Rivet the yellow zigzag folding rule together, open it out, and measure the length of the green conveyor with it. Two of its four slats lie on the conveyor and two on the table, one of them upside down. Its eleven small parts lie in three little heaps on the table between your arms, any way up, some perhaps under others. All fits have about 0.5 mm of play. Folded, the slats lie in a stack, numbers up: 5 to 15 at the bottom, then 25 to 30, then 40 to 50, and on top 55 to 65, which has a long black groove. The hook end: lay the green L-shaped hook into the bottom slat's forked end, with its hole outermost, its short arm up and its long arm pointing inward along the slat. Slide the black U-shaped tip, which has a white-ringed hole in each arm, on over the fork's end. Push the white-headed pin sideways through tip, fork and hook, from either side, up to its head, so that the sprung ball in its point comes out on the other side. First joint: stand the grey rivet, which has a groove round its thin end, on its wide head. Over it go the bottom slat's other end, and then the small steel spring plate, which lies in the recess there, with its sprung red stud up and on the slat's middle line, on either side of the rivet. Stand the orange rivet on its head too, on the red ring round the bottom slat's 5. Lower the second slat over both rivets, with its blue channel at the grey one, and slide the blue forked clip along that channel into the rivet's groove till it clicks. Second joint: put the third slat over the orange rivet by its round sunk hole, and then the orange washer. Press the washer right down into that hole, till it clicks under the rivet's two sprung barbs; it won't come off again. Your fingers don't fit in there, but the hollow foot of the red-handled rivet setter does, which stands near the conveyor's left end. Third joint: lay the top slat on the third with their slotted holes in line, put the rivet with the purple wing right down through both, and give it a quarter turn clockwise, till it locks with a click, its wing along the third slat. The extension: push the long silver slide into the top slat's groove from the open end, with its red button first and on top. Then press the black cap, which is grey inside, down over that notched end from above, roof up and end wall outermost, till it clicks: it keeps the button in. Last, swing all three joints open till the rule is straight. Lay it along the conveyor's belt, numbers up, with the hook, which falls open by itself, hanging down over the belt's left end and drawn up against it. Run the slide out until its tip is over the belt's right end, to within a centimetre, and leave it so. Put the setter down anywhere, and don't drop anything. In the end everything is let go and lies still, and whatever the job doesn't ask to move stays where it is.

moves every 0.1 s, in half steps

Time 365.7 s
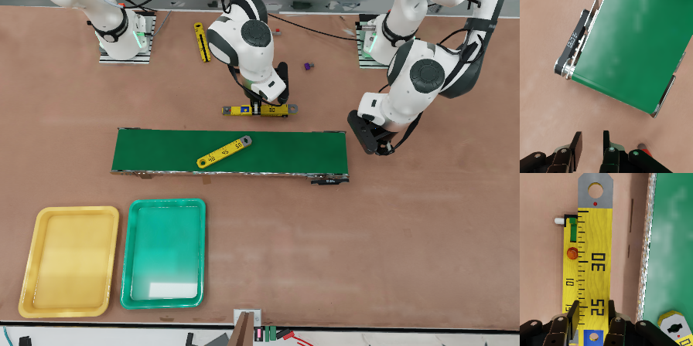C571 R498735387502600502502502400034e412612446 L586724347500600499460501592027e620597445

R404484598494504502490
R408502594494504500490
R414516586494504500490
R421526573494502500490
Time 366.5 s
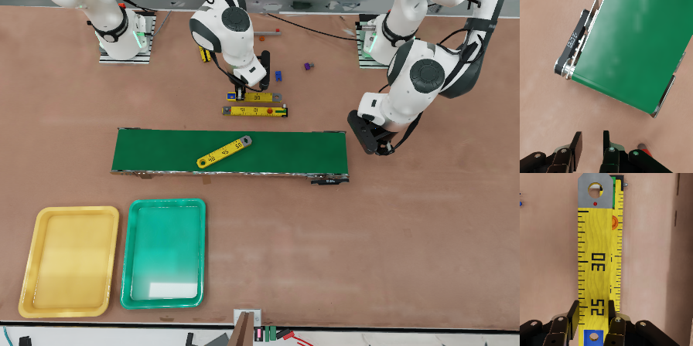C571 R486744403502600502498502400034e406606451 L586724347500600499460501592027e620597445

R464512525496500500490
R468510523
R470510523
R472514523
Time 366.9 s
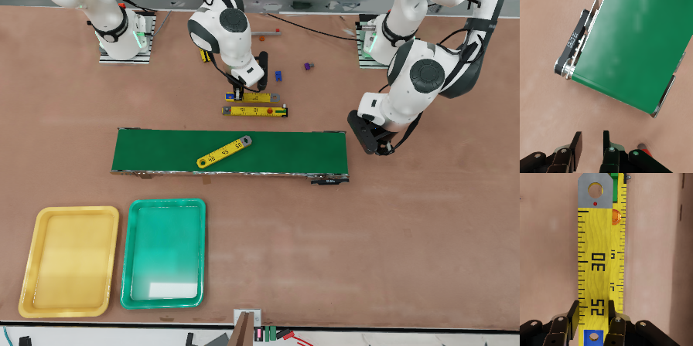C571 R485745403502600502497502400034e406606451 L586724347500600499460501592027e620597445

R472516525
R474516522
R476512520
R478508518
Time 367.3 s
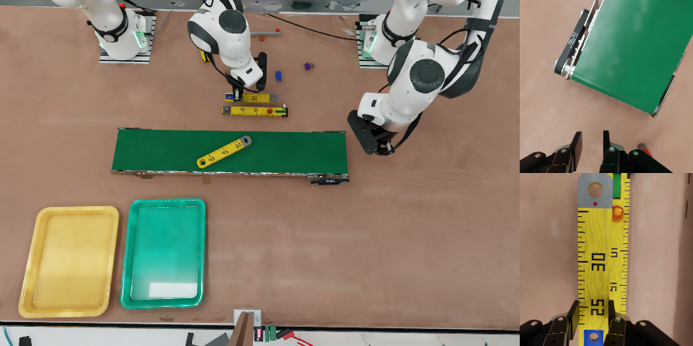C571 R484748404502600501498501400034e406606451 L586725347500600499460501592027e620597445

R478504518
R478500518
R478500518
R478500518
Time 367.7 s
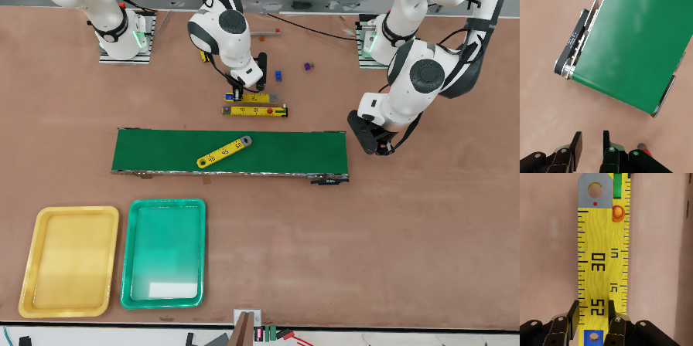C571 R484748404502600501497501400034e407607451 L586725347500600499460501592027e620597445

R478498516
R478494512
R482490506
R488486502
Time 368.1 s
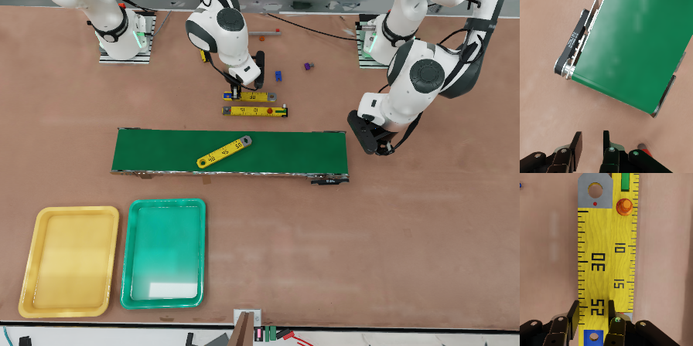C571 R482749407502600500498500400034e406606452 L586724347500600499460501592027e620597445

R492488498
R496492496e490496492
hold
R500504498
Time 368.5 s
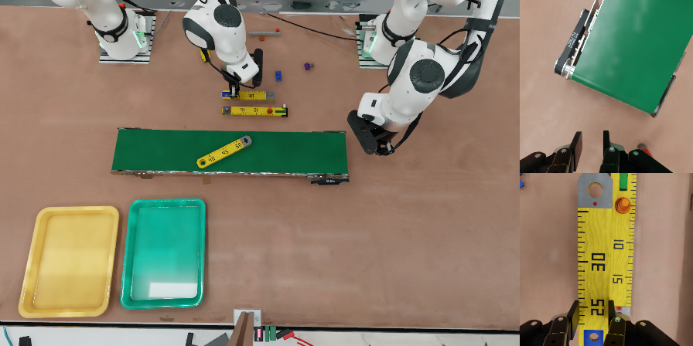C571 R481747407502600499498499400034e403605452 L586724347500600499460501592027e620597445

R502506500
R502506500
R504506500
R502504500
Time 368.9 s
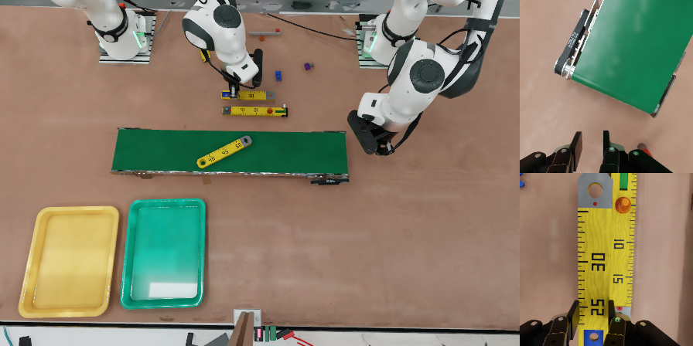C571 R481747407502600500498500400034e403605452 L586724347500600499460501592027e620597445

R502504498
R502504498
R502504498
R502504498
R502504498
R504504498
R504504498
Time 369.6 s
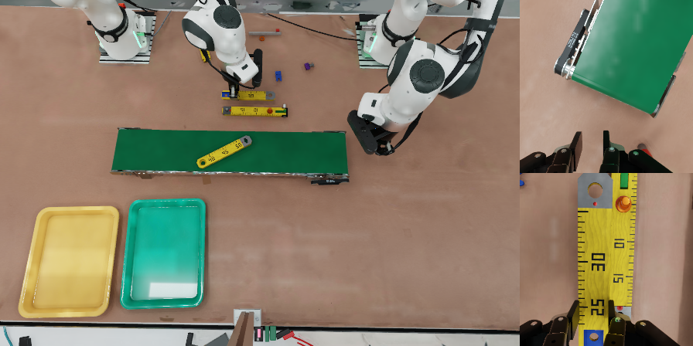C571 R481748407502600500498500400034e403605452 L586724347500600499460501592027e620597445

R504504498
R506502498
R506500498
R506498498
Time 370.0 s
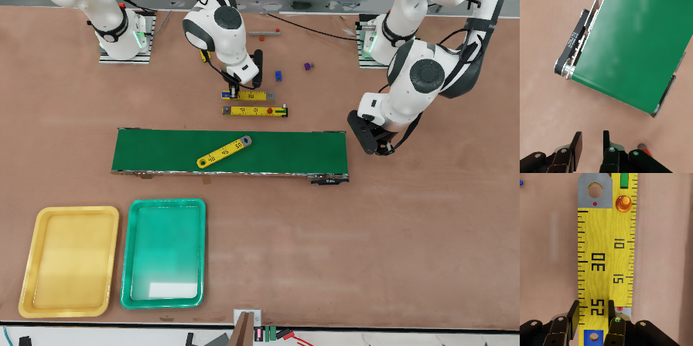C571 R481748407502600500498500400034e404605451 L586724347500600499460501592027e620597445

R504498498
hold
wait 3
R498502482
R495504466
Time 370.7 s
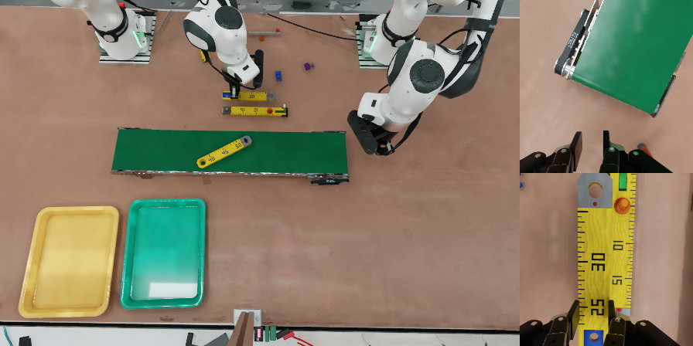C571 R482748406502600500498500400034e404605451 L586724347500600499460501592027e620597445

R495504454
R495504454
R495512462
R498516474500494500490
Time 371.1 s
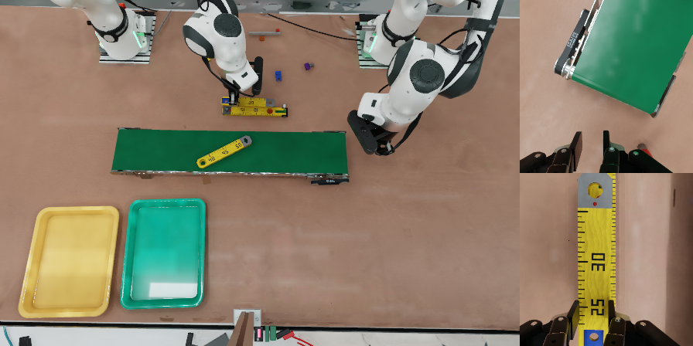C571 R481749400502600500495500400034e405606449 L586724347500600499460501592027e620597445

R498518482500494500490
R500518488500492500490
R502518490500492500490
R502518492500494498490
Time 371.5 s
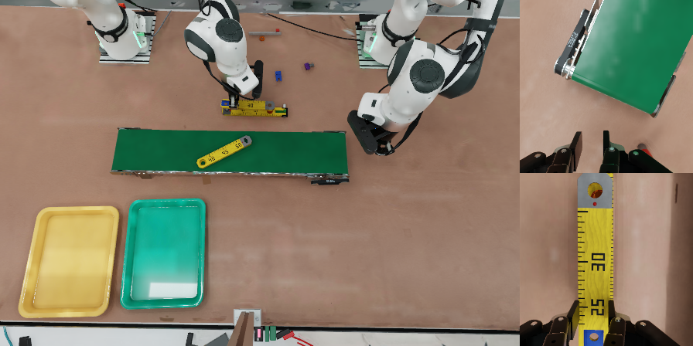C571 R481751400500600500496500400034e407608448 L586724347500600499460501592027e620597445

R502516492500494498490
R502512492500494496490
R504508492498494496490
R504506492498494496490
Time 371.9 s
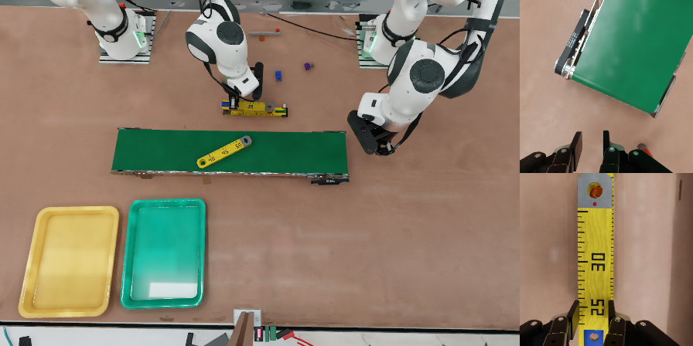C571 R481753400500600500496500400034e408609448 L586724347500600499460501592027e620597445

R504504492500494496490
R504502492500494496490
R504502492500494496490
R502502492500494496490
R502502492500494496490
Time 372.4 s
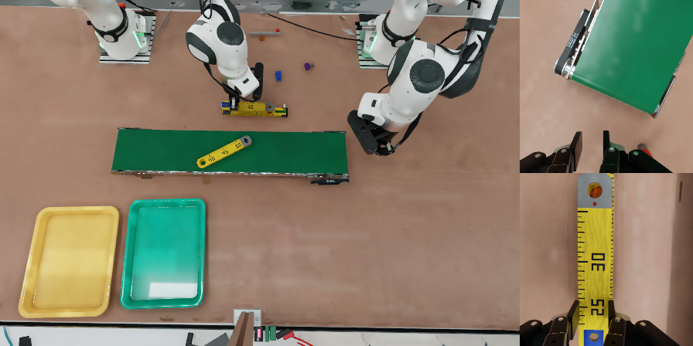C571 R481753399500600500497500400034e408609447 L586724347500600499460501592027e620597445

R502500494
hold
hold
hold
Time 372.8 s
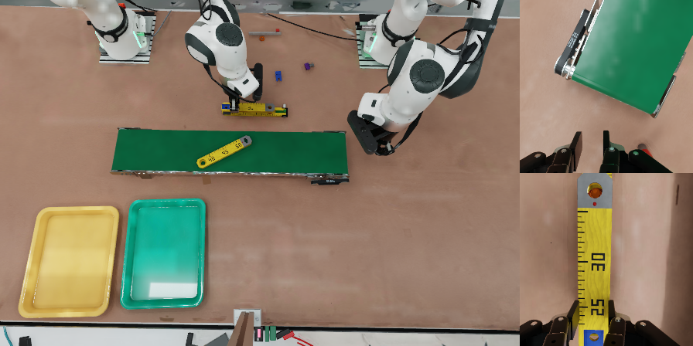C571 R481753398501600499499499400034e408609447 L586724346500600499460501592027e620597445

R500500506
R500500504
R500500504
hold
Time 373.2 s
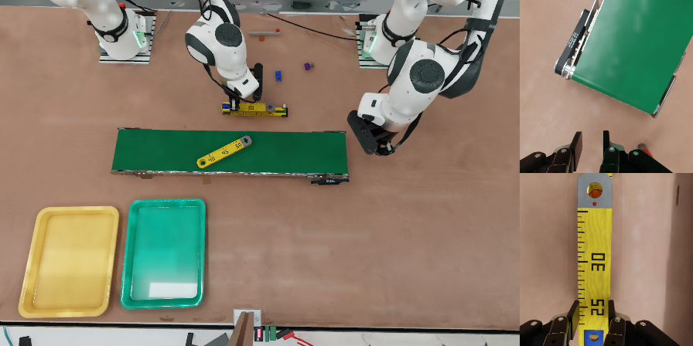C571 R481753398502600500498500400034e408609447 L586724346500600499460501592027e620597445

hold
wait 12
R500506500
R498512500
R498512500
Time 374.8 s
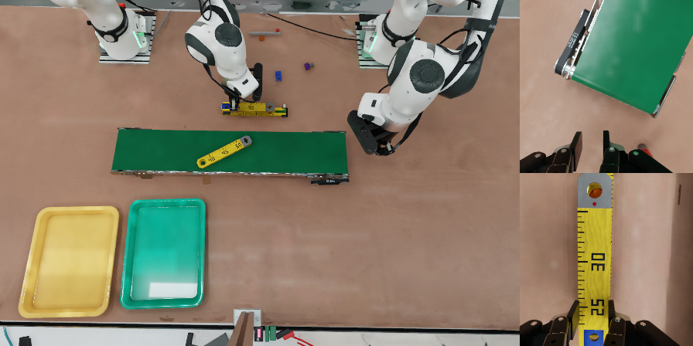C571 R481754398502600500498500400034e408609447 L586724346500600499460501592027e620597445

R500510500
R502506500
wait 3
R502502498
R504504498
R504504498
R504502498
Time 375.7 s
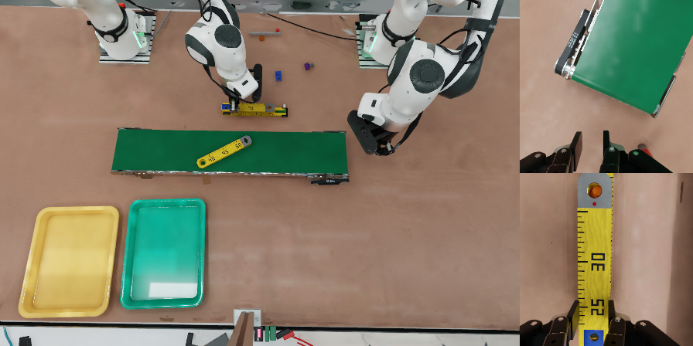C571 R481755399502600500498500400034e409609447 L586724346500600499460501592027e620597445

R502502498
R504500498
R504500496
R504500496
R504500496
R504500498
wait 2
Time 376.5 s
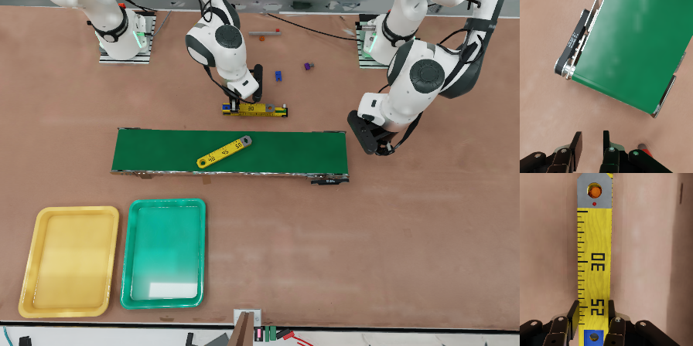C571 R481755398502600500498500400034e409610447 L586724346500600499460501592027e620597445

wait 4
R498504500
R498510500
R498510500
R500508500
R500504498
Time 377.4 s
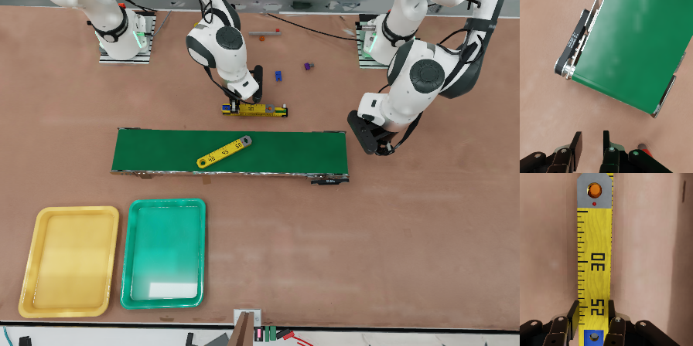C571 R481756398501600500498500400034e410610447 L586724346500600499460501592027e620597445

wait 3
R500504500
R500508500
R500512500
R500516500
R500512500
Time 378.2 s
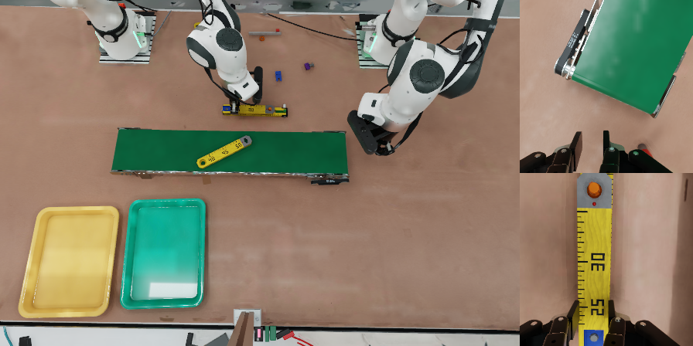C571 R481758398501600500498500400034e411611446 L586724346500600499460501592027e620597445

R500508500
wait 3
R502500500
R502498500
hold
hold
R502498500500500500514
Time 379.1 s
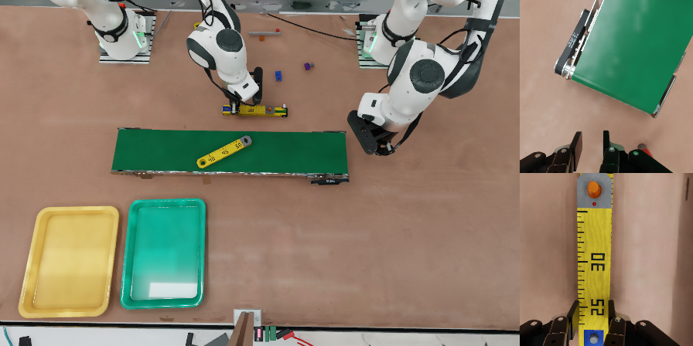C571 R481758398501600500498500400034e411611446 L586724346500600499460501592027e620597445

R502498500500500500513
R500498500500500500513
R500498500498500500508
hold
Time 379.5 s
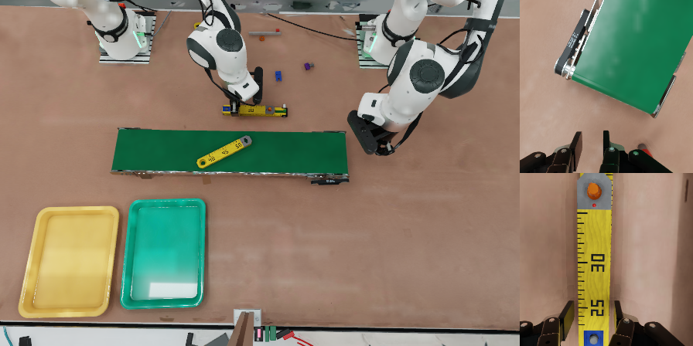C571 R481758398502600500498500400047e411611446 L586724346500600499460501592027e620597445

hold
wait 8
R496500498
R496500498
R496500498
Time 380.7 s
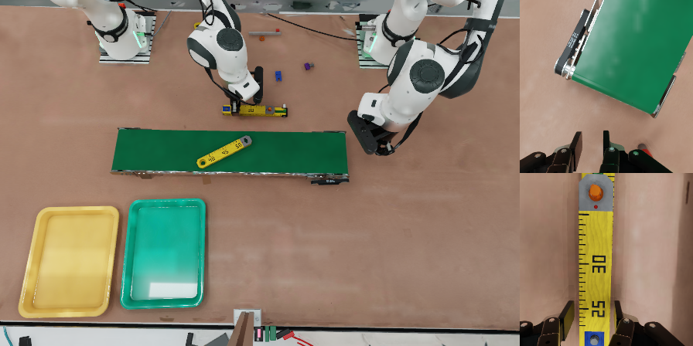C571 R482758398502600500499500400047e411611446 L586724346500600499460501592027e620597445

R496500498
hold
hold
hold
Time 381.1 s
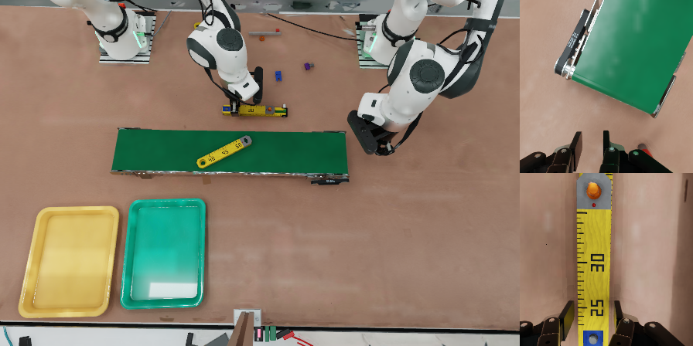C571 R481758398501600499498499400047e411611446 L586724346500600499460501592027e620597445

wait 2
R500478500
R500458500
R500440502502502500500
R502426506502504500500
R510432522502516500500
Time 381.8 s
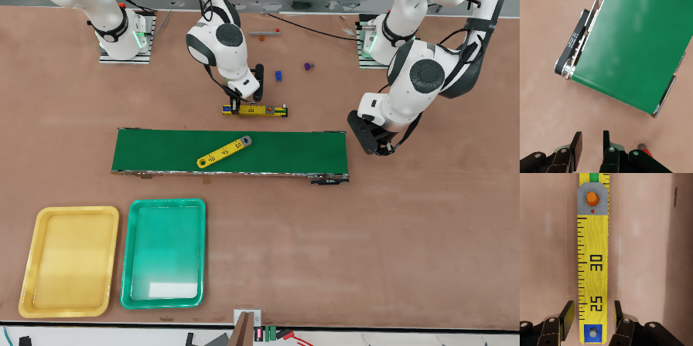C571 R482753398502600499496499400047e409609448 L586724346500600499460501592027e620597445

R519444534502526500500
R529464547502538502500
R535480557504544502500
R541488559504548502500
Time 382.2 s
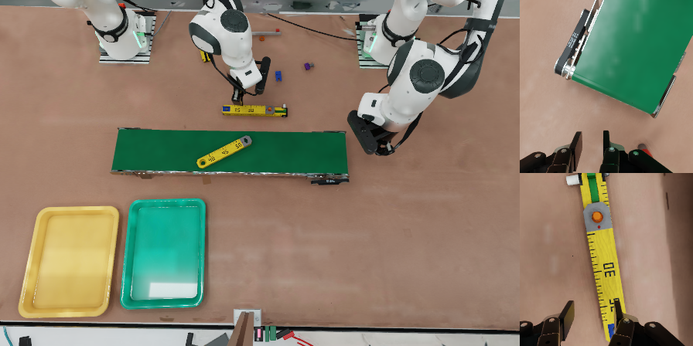C571 R487748405503600498477499403047e407607451 L586724347500600499460501592027e620597445

R547490555504550502500
R551490553504552502500
R555492551504554502500
R557496549506554502500
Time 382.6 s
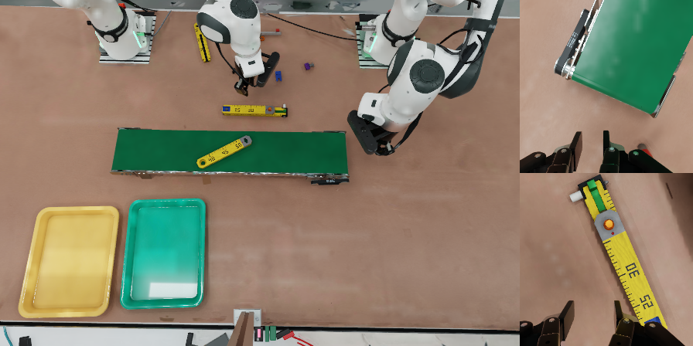C571 R492747414503600497452498412047e409607455 L586724347500600499460501592027e620597445

R559500549506554502500
R563504551506554502500
R565506553506554502500
R567508555508554502500
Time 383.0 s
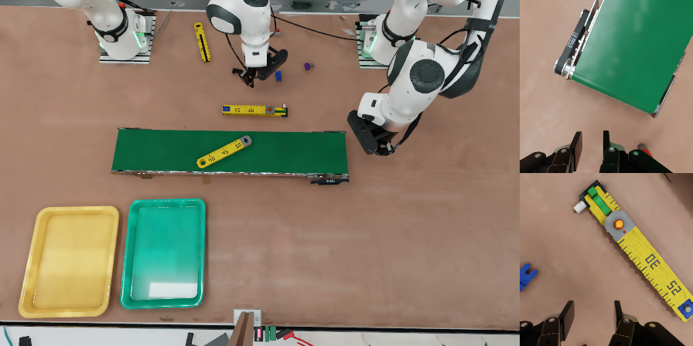C571 R499746422502600496430498428047e412608458 L586724347500600499460501592027e620597445

R567508555508556502500
R567506555508556500500
R567506555508556500500
R565506557508554502500
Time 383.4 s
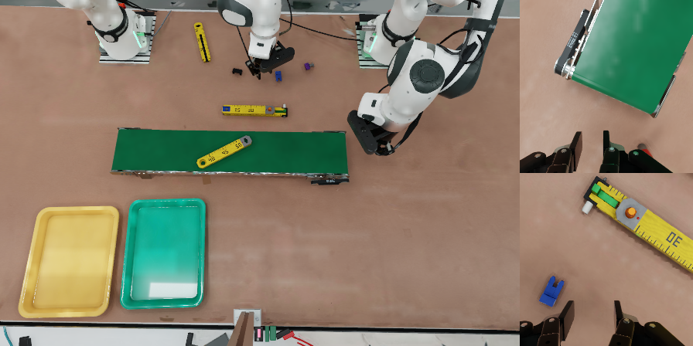C571 R507747430502600496413500451047e416611462 L586724347500600499460501592027e620597445

R565504557508554502500
R565506557508554502500e538530513
R565508555508552502500e538532513
R549508539508538502500
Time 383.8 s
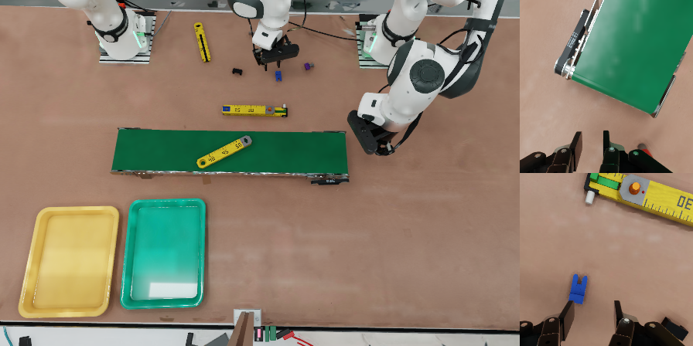C571 R514747438501600495403500475047e419613465 L586724347500600499460501592027e620597445

R545516533508530502500
R539522531508526502500
R535524529508524502500
R528528525508516502500
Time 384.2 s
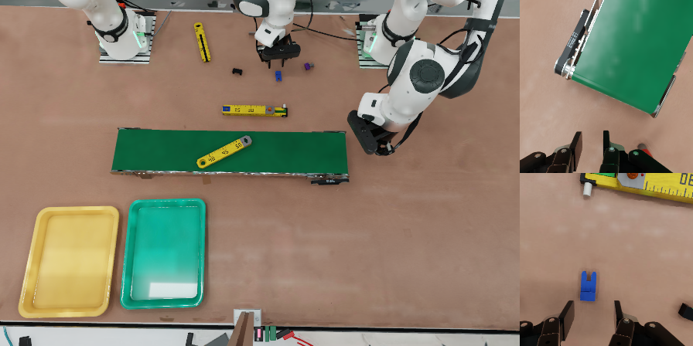C571 R517749441501600495401500488047e422615466 L586724347500600499460501592027e620597445

R524528520508510502500
R522526514508506500500
R522526512508506500500
R522522510508504500500
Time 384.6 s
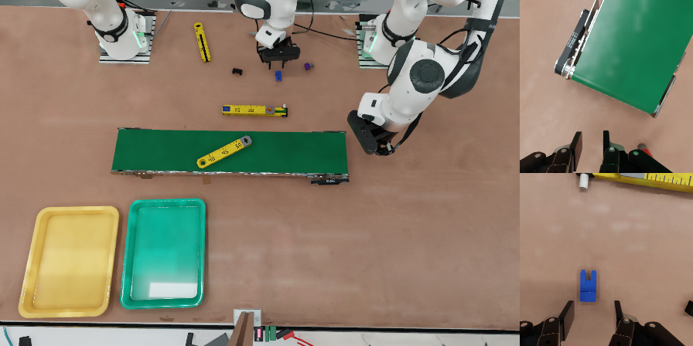C571 R517752442500600495400499490047e424617466 L586724347500600499460501592027e620597445

R522522510508504498500
R522522510508504498500
R522518510508502498500
R520514510508502498500
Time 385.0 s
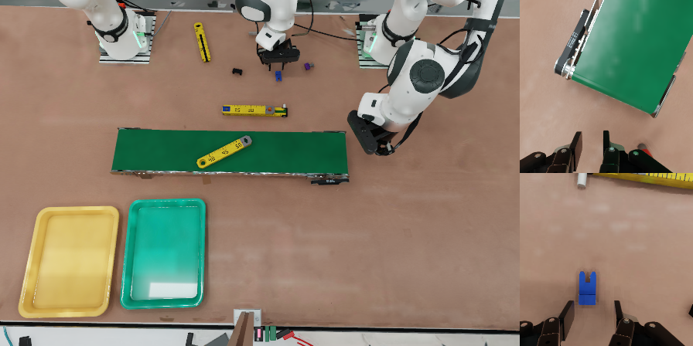C571 R518754442500600495400499491047e425618466 L586724347500600499460501592027e620597445

R522510512508502498500
R522508512508502498500
R520506512508502498500
R520506512508502498500
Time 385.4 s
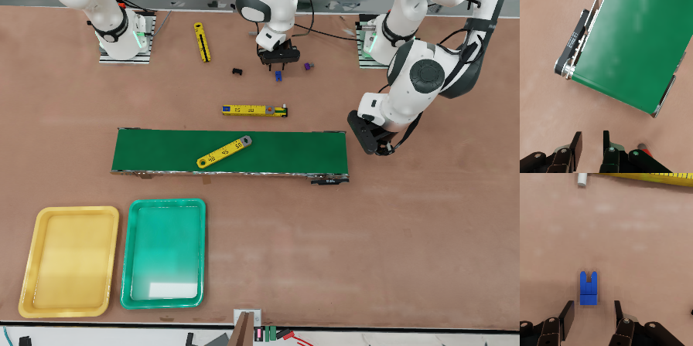C571 R518754442500600496400500491047e426619466 L586724347500600499460501592027e620597445

R518506510506500500500
R512506506
R506504502
hold
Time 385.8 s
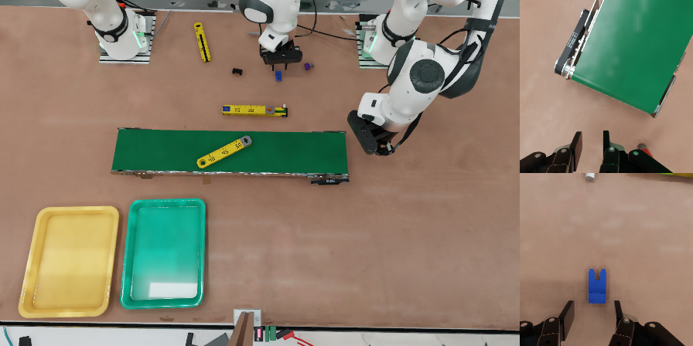C571 R521756443501600498400501492047e427620467 L586724347500600499460501592027e620597445

R496498500
R494496500
R496496500
R496496502
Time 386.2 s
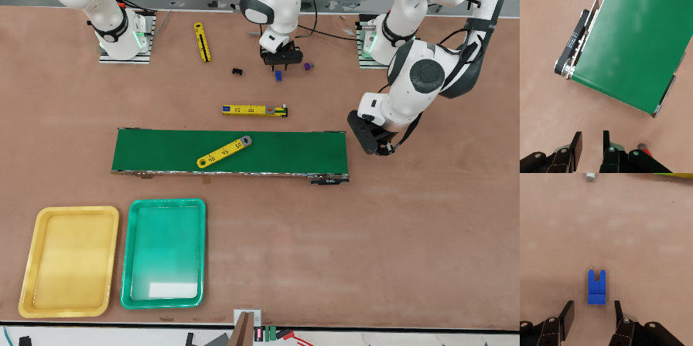C571 R521756443500600498400500491047e428621466 L586724347500600499460501592027e620597445

R496496502
R496496502
R496496500
R496496500
R496496500
R496496500
R496496500
R496496500
R496496500
R496496500
R496498500
R496498500
R496500500
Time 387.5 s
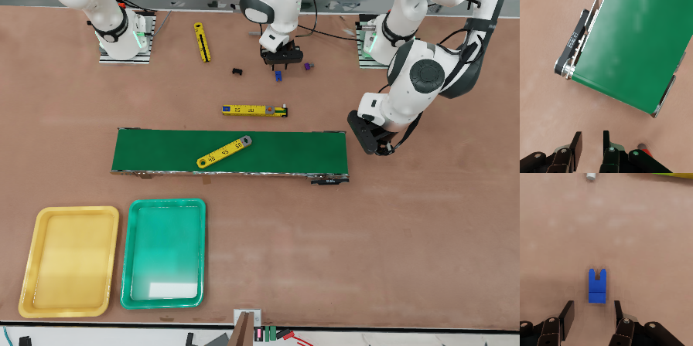C571 R521755443500600499400500491047e427620466 L586724347500600499460501592027e620597445

R496500500
R496502500
R496510500
R498516500
R500516500
R504520500
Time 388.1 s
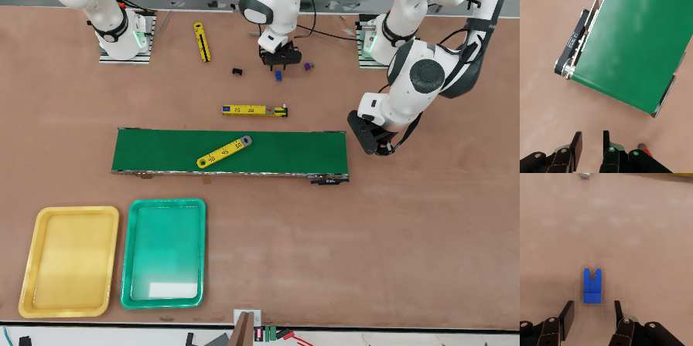C571 R519756443499600499400499491047e427620466 L586724347500600499460501592027e620597445

R506524500
R510526498
R512530498
R514532498
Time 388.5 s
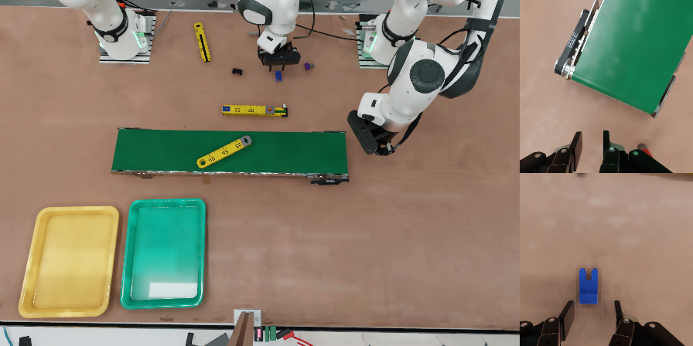C571 R518757443499600499400498491047e427620466 L586724347500600499460501592027e620597445

R516530498
R516530498
R518526498
R518524498
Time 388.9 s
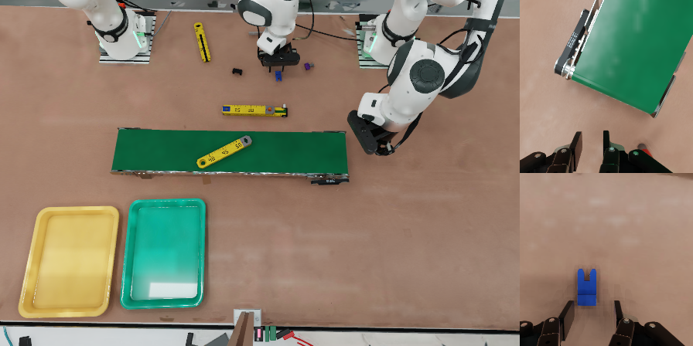C571 R518758444498600499400498491047e428621466 L586724347500600499460501592027e620597445

R518522498
R518522496
R516520498
R514514498
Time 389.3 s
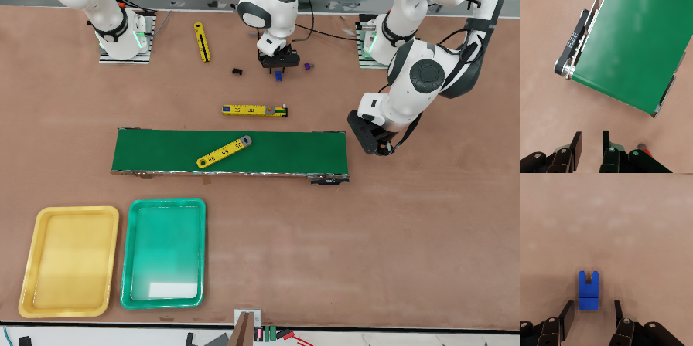C571 R519760443500600498400500492047e429622466 L586724347500600499460501592027e620597445

R512506498
R512500498
R510496498
R504496500
